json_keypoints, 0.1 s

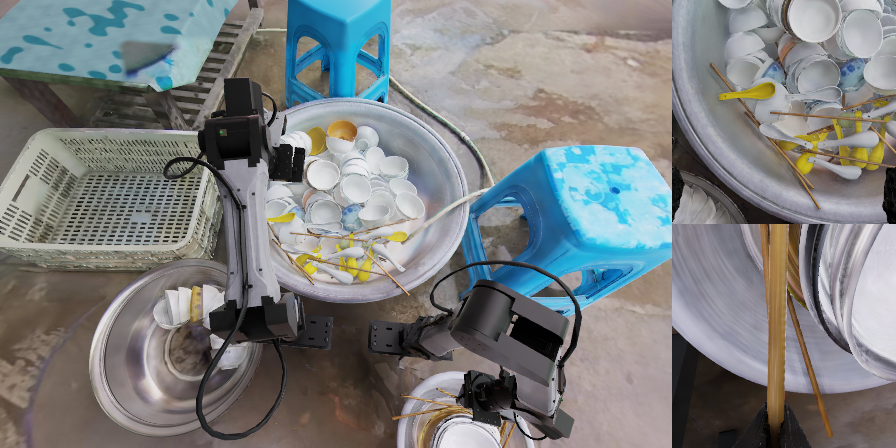R -128 -280 234, -15 26 -95, -98 9 18, 5. L 277 194 568, 48 -1 -88, 0 -100 2, 94. Camera -115 41 1101, 45 2 -89, 8 -100 2
{"right": {"points": [-109.2, -311.5, 348.2, -115.5, -281.1, 231.6, -139.7, -278.8, 236.1]}, "left": {"points": [218.9, 195.3, 673.5, 276.7, 136.7, 569.3, 276.4, 250.7, 567.3]}}

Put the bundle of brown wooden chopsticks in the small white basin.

{"right": {"points": [-112.6, -314.8, 312.6, -124.1, -280.8, 197.7, -143.4, -278.6, 202.0]}, "left": {"points": [218.8, 195.3, 673.5, 276.6, 136.6, 569.3, 276.3, 250.6, 567.3]}}
